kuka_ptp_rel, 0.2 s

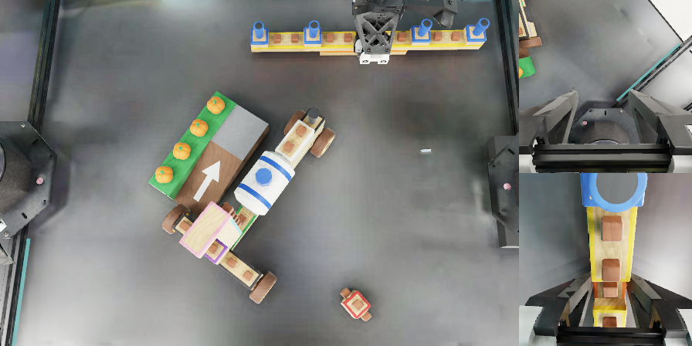R joints -45 23 16 1 51 135, 277 -171 14, -1 1 -100, -100 -2 1, 31. L joints -45 -31 24 0 85 0, -165 297 291, -15 -15 -98, -72 70 0, 50. Camera -167 -22 774, 25 5 -97, 3 -100 -4

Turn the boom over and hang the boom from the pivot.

R: PTP_REL {A1 0.05, A2 -0.20, A3 -0.42, A4 -0.01, A5 0.58, A6 0.07}
R: GRIP(0.0)
